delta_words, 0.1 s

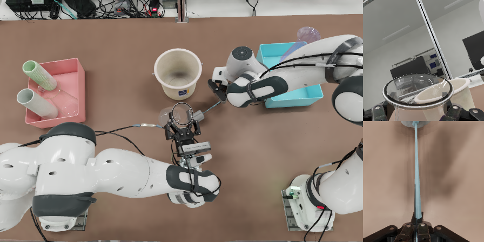R 198 1018 502, 1 100 -1, -53 1 85, 1. L -27 832 349, -18 -21 96, 90 35 24, 70. Camera 1057, -2 94 35, 100 2 0

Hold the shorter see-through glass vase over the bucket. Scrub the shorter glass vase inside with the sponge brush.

R left 6 down 16 away 13 tipaway 1 ccw 4 tipright 1 close 1 L right 0 close 41
